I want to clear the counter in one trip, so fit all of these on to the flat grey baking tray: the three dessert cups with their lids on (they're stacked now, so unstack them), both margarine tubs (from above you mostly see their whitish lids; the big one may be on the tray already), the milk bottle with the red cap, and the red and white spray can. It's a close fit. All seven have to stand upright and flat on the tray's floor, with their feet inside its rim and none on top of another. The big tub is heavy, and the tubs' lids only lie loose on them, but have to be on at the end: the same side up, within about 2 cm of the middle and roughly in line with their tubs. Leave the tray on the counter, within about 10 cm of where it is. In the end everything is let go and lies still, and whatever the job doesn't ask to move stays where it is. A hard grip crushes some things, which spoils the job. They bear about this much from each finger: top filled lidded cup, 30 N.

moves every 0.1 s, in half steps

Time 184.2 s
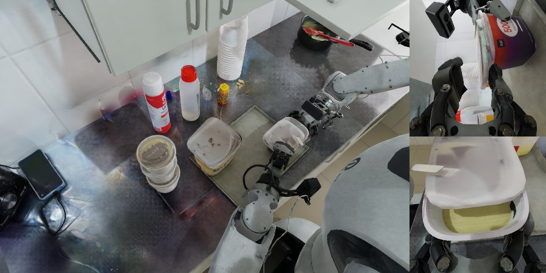C559 R568695367426537444439500580086e674622384 L559678350546510588492599493036e495657224

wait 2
L500510498
L498520498
L489518482
L483506469
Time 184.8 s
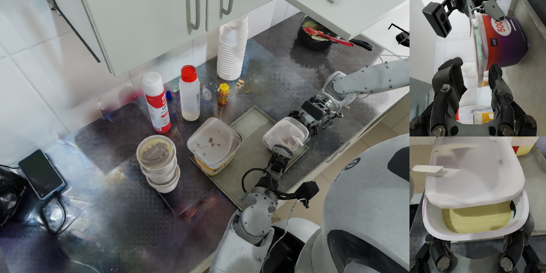C559 R568695367426537444439500580086e674622384 L558681347546510588493599493036e495656222

L481502463
L481500463
L487500478
L496500494
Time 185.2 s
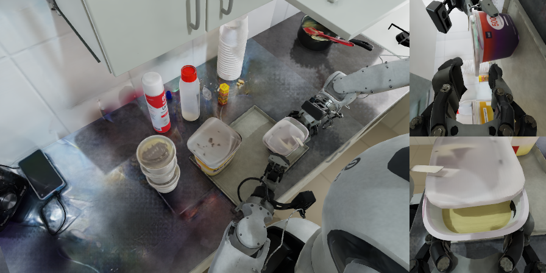C559 R568695367426537444439500580086e674622384 L555681342546510588492599492036e494652216

L500498500
hold
hold
L482502513500502500471
L465506523500502500471
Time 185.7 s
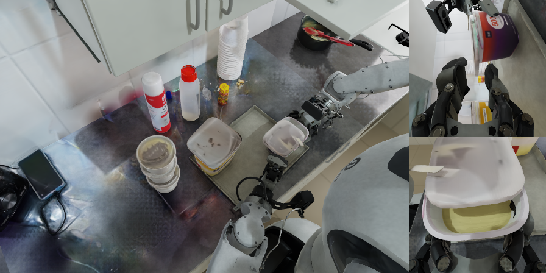C559 R568695367426537444439500580086e674622384 L555681342547510588493599492025e494652217

L455506535500502502476
L459504539500504500492
L475502539
L491502534
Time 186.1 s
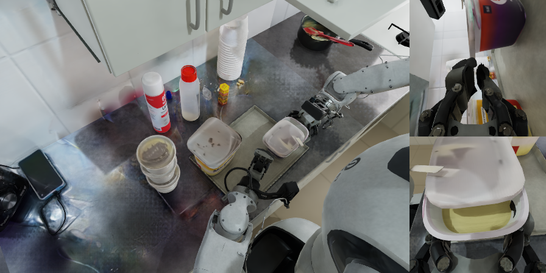C559 R568695367426537444439500580086e674622384 L547683350548511587493599492000e492653222

L509500524
L513498520
L517498517
L519500515
